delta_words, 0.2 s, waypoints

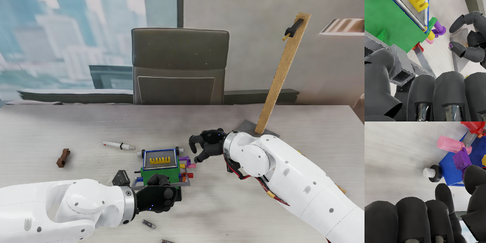R 44 601 420, -64 74 -22, 13 -18 -98, 23, tips -17 -131 191, -8 -160 191, -19 -117 104, -8 -115 99, 5 -116 88. L -59 594 297, -8 78 62, 99 1 11, 16, tips -13 142 198, -10 162 189, -13 122 113, 1 121 103, 13 122 90. Camera 695, 0 73 69, 100 0 0

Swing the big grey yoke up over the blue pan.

R right 0 open 3t500500500i500500500r500500500 L left 3 up 15 away 19 tipnear 6 tipright 1 close 16t500501500i500500500
